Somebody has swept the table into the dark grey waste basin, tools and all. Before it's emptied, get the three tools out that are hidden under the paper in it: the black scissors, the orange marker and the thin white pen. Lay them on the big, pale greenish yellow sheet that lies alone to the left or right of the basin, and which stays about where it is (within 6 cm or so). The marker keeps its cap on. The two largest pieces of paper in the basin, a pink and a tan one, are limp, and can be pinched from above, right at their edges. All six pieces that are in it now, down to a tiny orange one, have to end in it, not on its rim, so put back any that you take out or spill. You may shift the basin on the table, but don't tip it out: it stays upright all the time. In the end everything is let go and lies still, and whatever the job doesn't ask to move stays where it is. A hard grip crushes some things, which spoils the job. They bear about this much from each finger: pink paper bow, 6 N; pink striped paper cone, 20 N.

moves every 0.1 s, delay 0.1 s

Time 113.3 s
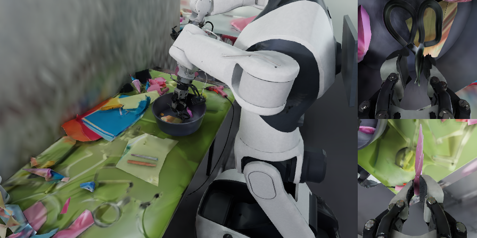C540 R518628535481596481459510591008e605554542 L498672473471594480436465431021e511569422

hold
hold
hold
L499489495501497493490
L498477491503494485490
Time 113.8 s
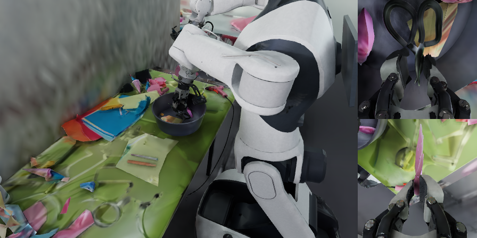C540 R518628535481596481459510591008e605554542 L500672473473594480436467431021e509568421

L492470491505492483490
L492471491506492483490
R499500485500498500493 L494478491505494485490
R497500470500496500493 L493483491504495488490
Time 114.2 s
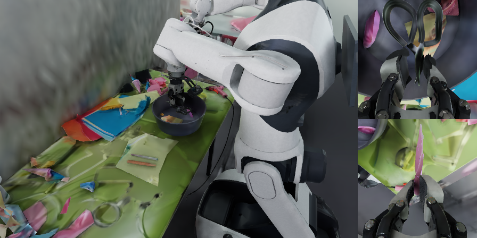C540 R518628533481596481459510591008e604553542 L498661468500599485438489422021e498561410

R496499461500494500493 L495486491503495488490
R497499461500494500493 L488488483502494492490e487486479
R497500462500493500493 L481490476502493497490e486482476
R497500462500493500493 L477490471500493500490
